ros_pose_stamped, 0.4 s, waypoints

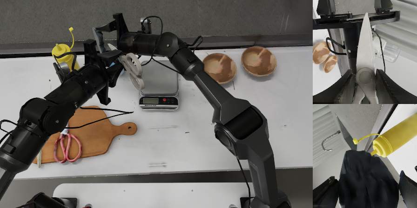R 455 156 256, 34 87 -35, -55 -12 -83, 74. L 331 92 351, 78 -51 -36, 45 6 89, 25. Camera -3 -4 863, 39 1 -92, -1 -100 -1
right_pose: {position: {x: 0.4546, y: 0.1562, z: 0.2555}, orientation: {x: -0.747, y: 0.343, z: 0.033, w: 0.568}}
right_gripper: {position: 0.0736}
left_pose: {position: {x: 0.3314, y: 0.0922, z: 0.3511}, orientation: {x: 0.659, y: 0.495, z: 0.192, w: 0.533}}
left_gripper: {position: 0.0251}

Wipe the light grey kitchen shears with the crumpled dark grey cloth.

right_pose: {position: {x: 0.4596, y: 0.1568, z: 0.2579}, orientation: {x: -0.744, y: 0.343, z: 0.026, w: 0.573}}
right_gripper: {position: 0.0328}
left_pose: {position: {x: 0.3312, y: 0.0922, z: 0.3499}, orientation: {x: 0.660, y: 0.495, z: 0.191, w: 0.532}}
left_gripper: {position: 0.0000}
